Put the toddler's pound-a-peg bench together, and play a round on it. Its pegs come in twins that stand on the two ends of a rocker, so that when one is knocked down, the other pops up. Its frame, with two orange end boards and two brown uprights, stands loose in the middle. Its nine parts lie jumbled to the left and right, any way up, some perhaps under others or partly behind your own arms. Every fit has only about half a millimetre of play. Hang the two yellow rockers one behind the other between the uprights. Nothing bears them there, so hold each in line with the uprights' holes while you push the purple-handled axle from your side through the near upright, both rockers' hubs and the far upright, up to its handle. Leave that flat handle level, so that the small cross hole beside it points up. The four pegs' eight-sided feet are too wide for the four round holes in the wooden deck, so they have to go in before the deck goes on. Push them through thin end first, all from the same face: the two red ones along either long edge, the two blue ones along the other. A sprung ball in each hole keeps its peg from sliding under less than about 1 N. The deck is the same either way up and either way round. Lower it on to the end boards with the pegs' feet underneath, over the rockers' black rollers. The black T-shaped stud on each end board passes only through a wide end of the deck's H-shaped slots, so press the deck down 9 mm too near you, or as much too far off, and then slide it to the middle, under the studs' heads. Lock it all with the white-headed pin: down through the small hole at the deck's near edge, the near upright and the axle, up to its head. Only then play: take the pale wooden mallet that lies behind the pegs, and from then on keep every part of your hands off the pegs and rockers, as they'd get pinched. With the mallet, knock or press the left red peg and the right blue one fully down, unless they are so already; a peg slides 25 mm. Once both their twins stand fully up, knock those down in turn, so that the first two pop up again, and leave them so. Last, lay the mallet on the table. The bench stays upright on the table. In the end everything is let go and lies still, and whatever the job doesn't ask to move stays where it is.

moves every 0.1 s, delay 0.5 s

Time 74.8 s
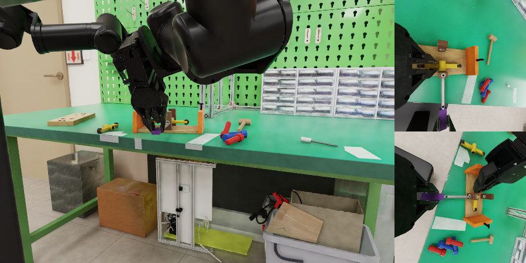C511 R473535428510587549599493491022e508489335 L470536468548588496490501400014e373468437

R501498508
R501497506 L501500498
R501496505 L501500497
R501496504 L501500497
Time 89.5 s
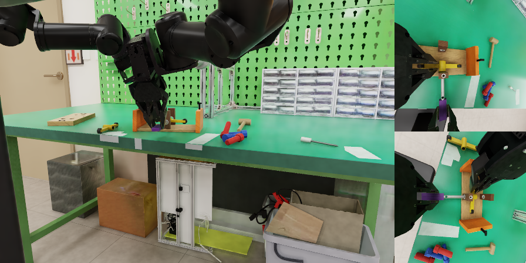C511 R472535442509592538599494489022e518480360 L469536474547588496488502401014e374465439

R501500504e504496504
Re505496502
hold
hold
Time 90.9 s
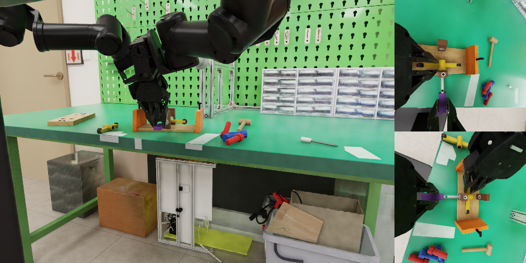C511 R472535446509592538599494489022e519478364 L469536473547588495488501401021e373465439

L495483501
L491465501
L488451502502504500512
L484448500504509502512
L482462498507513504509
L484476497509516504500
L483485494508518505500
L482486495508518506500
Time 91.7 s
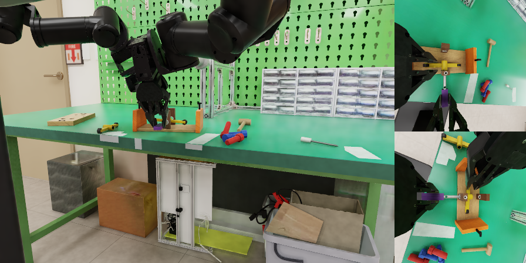C511 R472535446509592538599494489022e519478364 L465525473546589495486501401024e369461442

L482488495509518506500
L482491494509518506500
L482495494508517506500
L482497494508517506500
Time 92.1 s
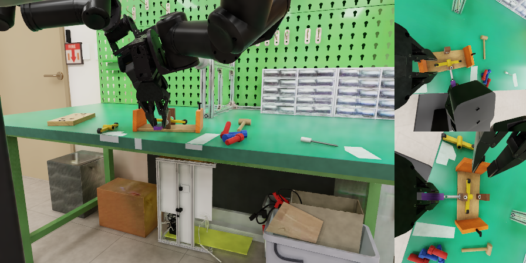C511 R472535446509592538599494489022e519478364 L457513472538592495462510408032e361450446

L482498494507517505500
L482499493507518505500
L482500494508517506500
L482501493508517506500
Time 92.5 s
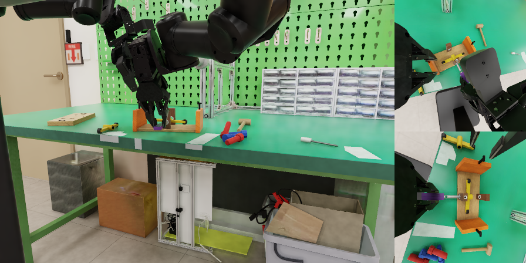C511 R472535446509592538599494489022e519478364 L451510470530595497442516420032e356444448

L482500493507517506500
L481500493507517506500
L482502494508517506500
L482505493507517506500
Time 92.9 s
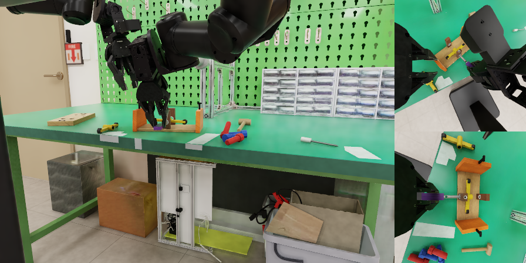C511 R472535446509592538599494489022e519478364 L444510468523597502423519440032e351438448

L482511492507517506500
L482516494507517506500
L481524492507517506500
L482528493507516506500
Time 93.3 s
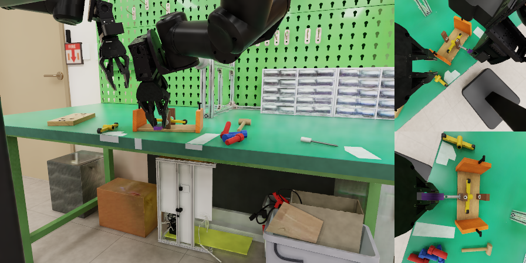C511 R472535446509592538599494489022e519478364 L436510465515598509407517466032e346435446

L487521493503510504500
L490518494502508503500
L491518497503508503500
L489520494502508503500
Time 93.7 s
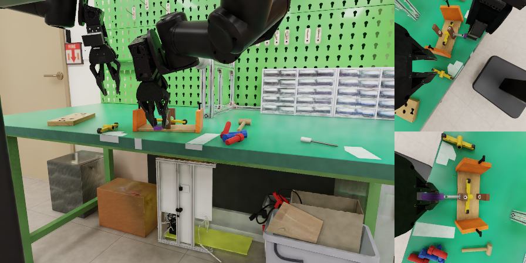C511 R472535446509592538599494489022e519478364 L430516464511598517401513489032e343434445

L492517495502507503500e497508496
L494512496501504502500e498507497
L495509497501503501500
L496508498501503501500
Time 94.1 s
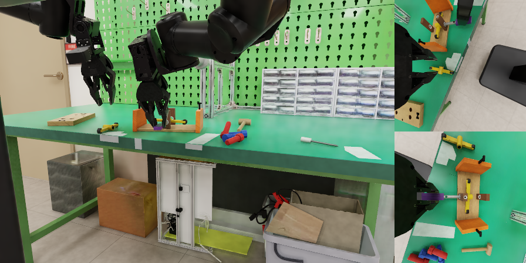C511 R472535446509592538599494489022e519478364 L426524463509597522400508504032e341435444

L495509497501503502500
L496508497501503501500
L497508496500503501500
L496508497501503502500
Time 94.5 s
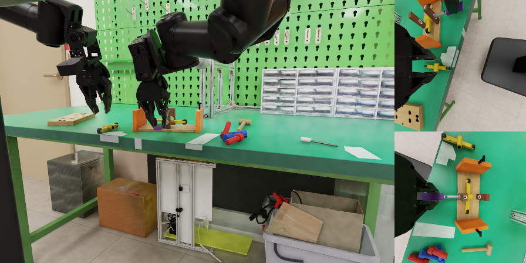C511 R472535446509592538599494489022e519478364 L424528462509597524401506512032e341437443

L497506498
L499503497
L500501498
L500501498
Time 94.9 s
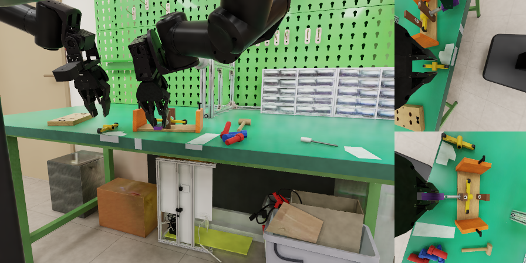C511 R472535446509592538599494489022e519478364 L422531461508596525401504516032e341438443

hold
hold
L501509499
L502515500499500502500
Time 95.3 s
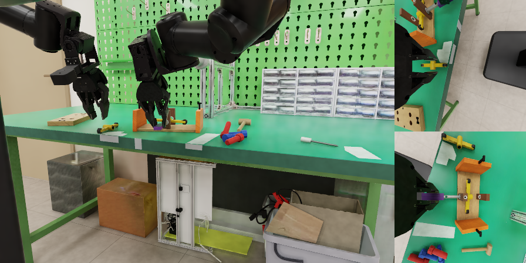C511 R472535446509592538599494489022e519478364 L422532461507596526402503518032e341439443

L502517500
L502512500
L501510500
L501509501500499501500
L500508501
L500508501
L500508501
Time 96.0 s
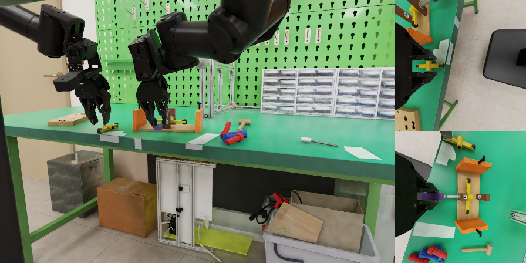C511 R472535446509592538599494489022e519478364 L422538461506597526402501518032e344441444

L500508501
L500505500
hold
L501500500500500500469
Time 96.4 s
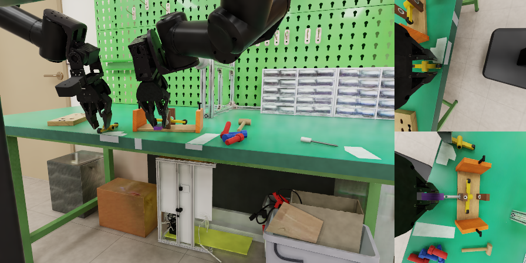C511 R472535446509592538599494489022e519478364 L423541461505597526401500517032e346442444

L500500500500500500469
L500500500500500500480
L500500500500500500488
L500500501500500500488
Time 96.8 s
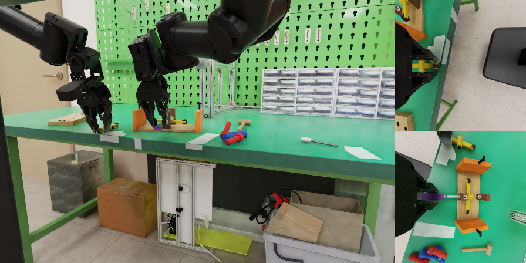C511 R472535446509592538599494489022e519478364 L423543462504597526401500517032e346443444

L500500501500500500488
hold
hold
hold
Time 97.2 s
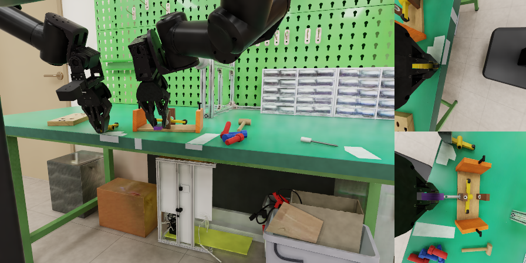C511 R472535446509592538599494489022e519478364 L423543462505597526401500517014e346442444

hold
L500484500
L501469500499501500490
L511456506500509499490
L518451510501515499490
L521450514502517499490
L522451515502519498490
L522459515501519498490
L523465516502519499490
L522476514502519500490
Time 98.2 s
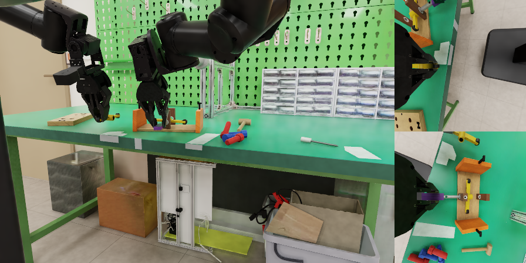C511 R472535446509592538599494489022e519478364 L425529462506597523404500528014e345436446

L523483513501519499490e520494509
L522492513501519499490e522497509
L522496512500519499490
L521498511500519500490
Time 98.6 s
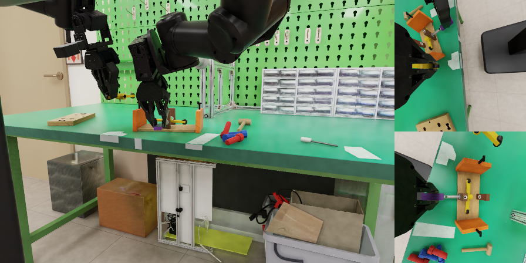C511 R472535446509592538599494489022e519478364 L433514466513597520416500554014e348428449

L521497513501519500490
L521497512501519500490
L521497511501519500490
L522501510501519500490
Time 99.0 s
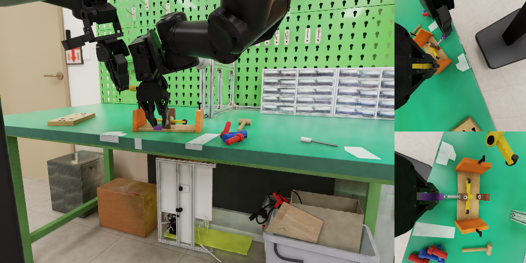C511 R472535446509592538599494489022e519478364 L442510470519597515435501576014e357425453

L522505510500519500490
L521510509500519500490
L519514509500518500490
L512510504500511500490
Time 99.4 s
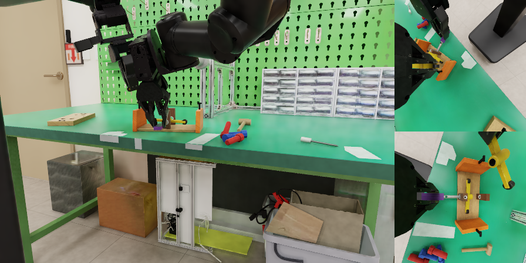C511 R472535446509592538599494489022e519478364 L449510474523597509459501591014e368423456

L509510503501508501490
L510511505501510500490
L510512503500510500490
L507510503500507500490
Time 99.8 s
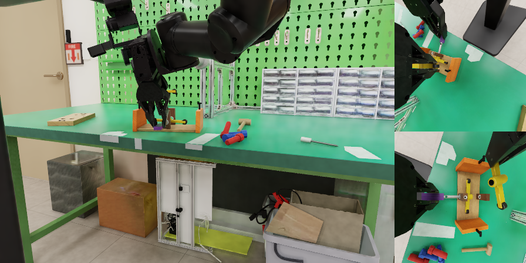C511 R472535446509592538599494489022e519478364 L458514478525597502486501599014e377422457

L506506502500505500490
L505505502500504500490
L505505502500504500490
L505506502500505500490
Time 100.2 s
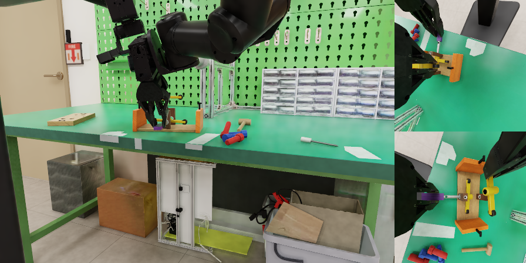C511 R472535446509592538599494489022e519478364 L461519480525597499498501600014e383422456

L505506502500505500490
L504506501500504500490
L503505500
L501503499
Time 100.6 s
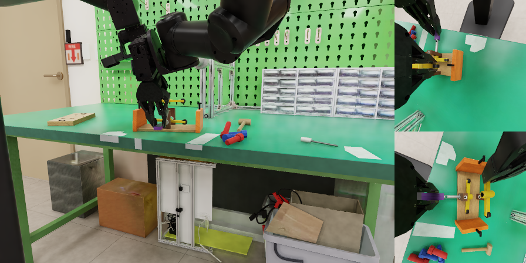C511 R472535446509592538599494489022e519478364 L463521481524597498505501600014e386423456

hold
hold
hold
hold
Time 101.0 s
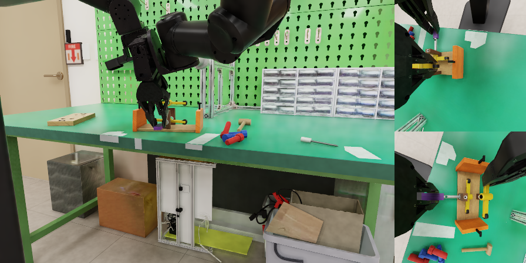C511 R472535446509592538599494489022e519478364 L465523482524597496510501599014e388424456

R500500499501500501490 L502512499501501499490
L503520500
L500518499
L500512501
L501510503
L500511502
Re506496502 L500510502
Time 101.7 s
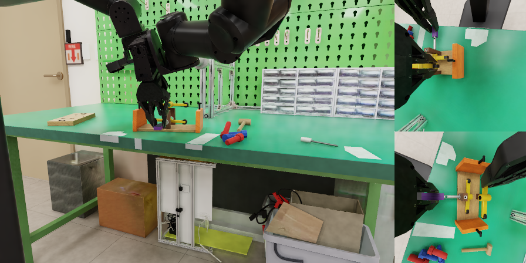C511 R472535446509592538599495489022e519478364 L466527482525597497511500599014e389425456

Re507495502 L500509501
L500508500
L499508500
L500508500
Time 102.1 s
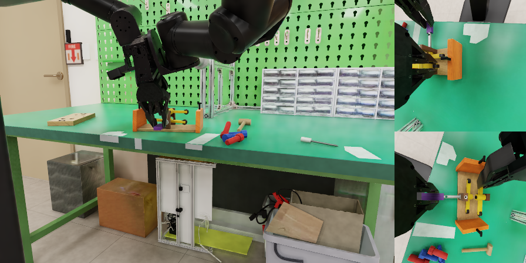C511 R472535446509592538599495489022e519478363 L466531483525597497511500599014e391429455

L500508500
L500508500
L500505500
hold
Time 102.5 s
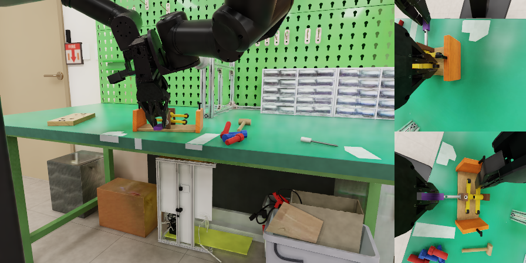C511 R472535446509592538599495489022e520477364 L466534483525597497511501599014e392431454

Re505496502
Re504496502
hold
hold
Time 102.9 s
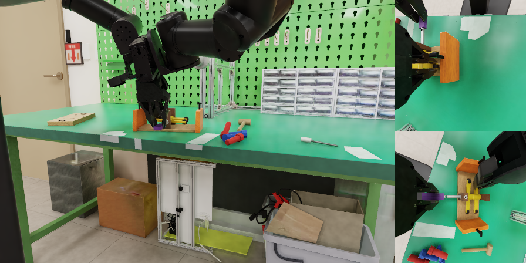C511 R472535446509592538599495489021e521477364 L466537483525597497511501599014e392432454

hold
L500499500
hold
hold
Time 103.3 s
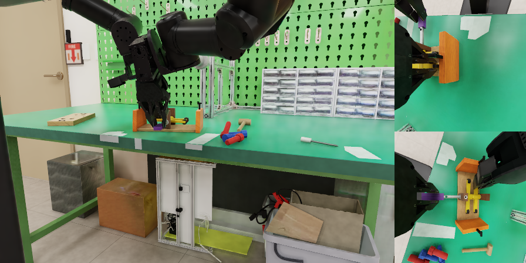C511 R472535446509592538599495489021e521476365 L466537483525597497511500599014e392432454

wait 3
R500500502
R500500504
R501500505
R501500505
R501499505
R501499506
R501499504e503495505
